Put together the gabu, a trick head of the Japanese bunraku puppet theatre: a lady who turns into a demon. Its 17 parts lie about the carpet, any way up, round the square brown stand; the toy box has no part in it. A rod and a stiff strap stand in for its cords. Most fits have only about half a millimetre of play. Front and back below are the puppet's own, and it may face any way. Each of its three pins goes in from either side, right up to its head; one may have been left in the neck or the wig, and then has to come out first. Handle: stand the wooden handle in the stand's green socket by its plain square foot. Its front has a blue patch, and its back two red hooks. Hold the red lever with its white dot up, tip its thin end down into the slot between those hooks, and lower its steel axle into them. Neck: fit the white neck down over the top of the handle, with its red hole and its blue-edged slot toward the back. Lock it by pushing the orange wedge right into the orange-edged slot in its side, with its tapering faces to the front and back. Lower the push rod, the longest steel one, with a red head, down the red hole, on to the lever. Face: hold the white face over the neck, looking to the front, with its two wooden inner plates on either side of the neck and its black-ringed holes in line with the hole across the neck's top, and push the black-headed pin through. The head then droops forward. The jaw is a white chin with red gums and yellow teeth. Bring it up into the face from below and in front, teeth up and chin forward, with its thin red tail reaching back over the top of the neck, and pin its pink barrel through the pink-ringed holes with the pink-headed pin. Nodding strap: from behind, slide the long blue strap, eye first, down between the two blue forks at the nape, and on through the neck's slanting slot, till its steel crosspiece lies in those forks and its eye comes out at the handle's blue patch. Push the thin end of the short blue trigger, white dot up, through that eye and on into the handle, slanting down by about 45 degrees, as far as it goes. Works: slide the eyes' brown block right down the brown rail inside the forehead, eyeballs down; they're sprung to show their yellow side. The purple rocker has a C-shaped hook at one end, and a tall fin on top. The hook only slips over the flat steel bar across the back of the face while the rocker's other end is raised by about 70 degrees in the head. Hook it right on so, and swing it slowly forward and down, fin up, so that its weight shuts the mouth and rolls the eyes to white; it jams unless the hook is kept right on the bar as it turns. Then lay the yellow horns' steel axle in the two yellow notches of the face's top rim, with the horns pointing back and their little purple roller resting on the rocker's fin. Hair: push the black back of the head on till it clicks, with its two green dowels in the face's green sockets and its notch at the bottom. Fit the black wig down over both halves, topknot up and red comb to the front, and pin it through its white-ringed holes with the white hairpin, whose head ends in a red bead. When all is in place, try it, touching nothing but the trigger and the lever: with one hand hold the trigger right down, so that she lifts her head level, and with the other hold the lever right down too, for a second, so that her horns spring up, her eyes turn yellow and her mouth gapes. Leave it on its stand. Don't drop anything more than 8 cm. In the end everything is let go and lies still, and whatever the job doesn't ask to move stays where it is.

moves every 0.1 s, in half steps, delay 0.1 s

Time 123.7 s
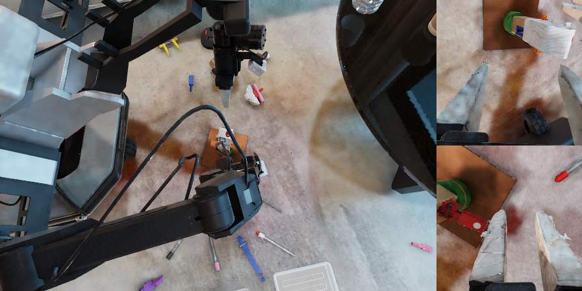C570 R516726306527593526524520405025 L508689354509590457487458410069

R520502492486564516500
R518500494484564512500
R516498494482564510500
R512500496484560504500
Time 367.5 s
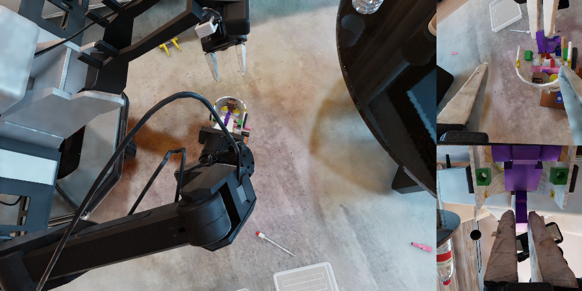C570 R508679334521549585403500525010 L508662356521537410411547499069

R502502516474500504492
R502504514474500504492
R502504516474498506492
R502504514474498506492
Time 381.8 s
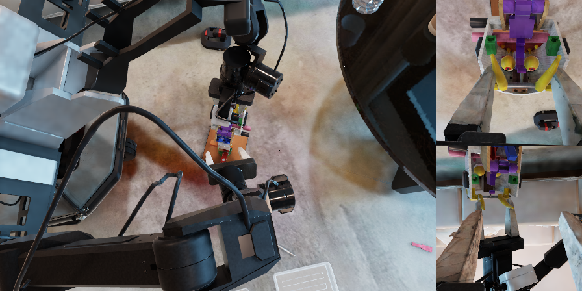C570 R505674309482558579402495482069 L508678340499600492403501525054

hold
L500504498
L498512496
L498516494
L496516494
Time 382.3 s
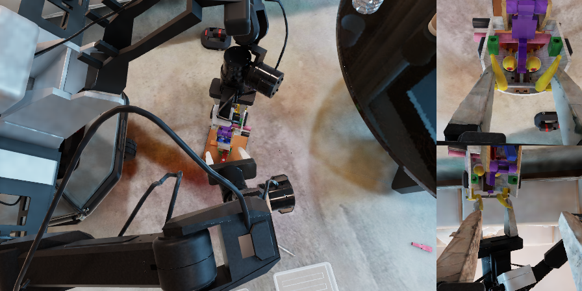C570 R505674309482558579402495482069 L509679340499600491403502524054

L496512496
L498506500
L500502500
hold
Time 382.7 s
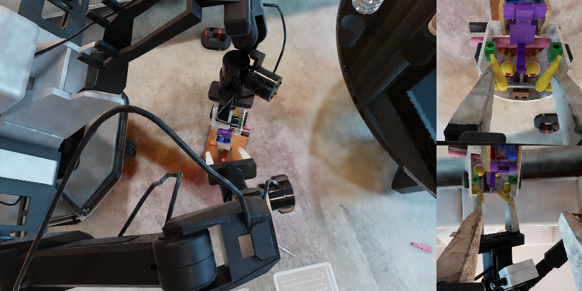C570 R505674309482558579402495482069 L508680340499600491403501525054

hold
L498502500500500500514
L498500500500500500507
hold
hold
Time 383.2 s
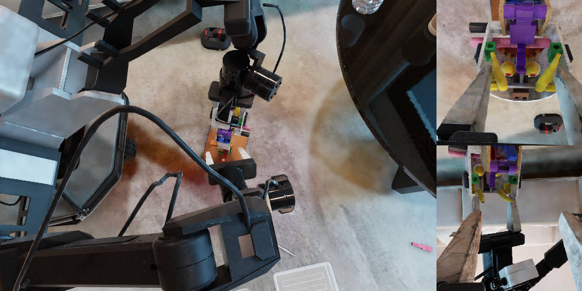C570 R505674309482558579402495482069 L508680339499600491403501524061

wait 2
L502484502
L504466504
L504452502
L506448500
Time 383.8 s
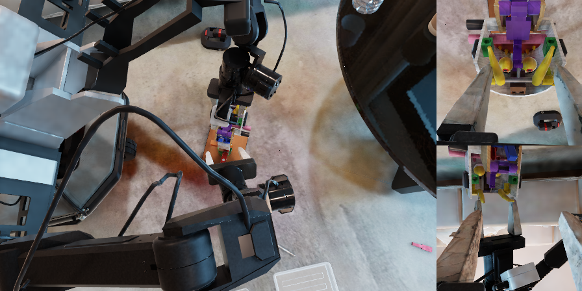C570 R505674309482558579402495482069 L508676341498600492403500525061

L504468498
L502486498
L502496498
hold
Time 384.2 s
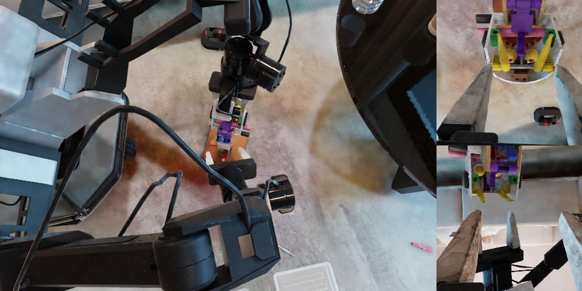C570 R505674309482558579402495482069 L509672341499600491403501525061

hold
R492510488498500502532
R486520476496502504532
R475540450490506506518
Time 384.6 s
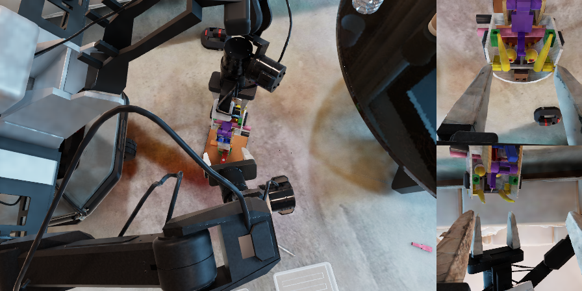C570 R505675307483559579402495483098 L509672340499600491403501525061

R463558430486508510500
R453570407480510512500
R449574395478514512500
R447570387478518514500
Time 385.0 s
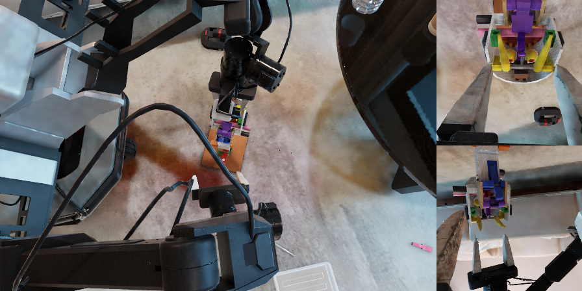C570 R498687291485567573401489490101 L509672340499600491403501525061

R445568385478518512500
R445562383478518512500
R443556381476520512500
R443552379476522510500
